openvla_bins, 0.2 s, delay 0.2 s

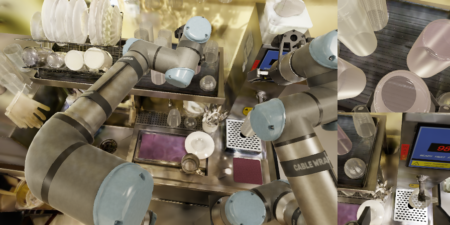R 325 -108 704, 1 5 100, 100 3 -1, 88. L 64 -191 881, -5 13 99, 99 -9 7, 68. Camera 1090, 1 -53 -85

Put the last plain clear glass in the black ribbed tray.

128 128 128 128 128 128 255 128 125 124 128 128 128 254
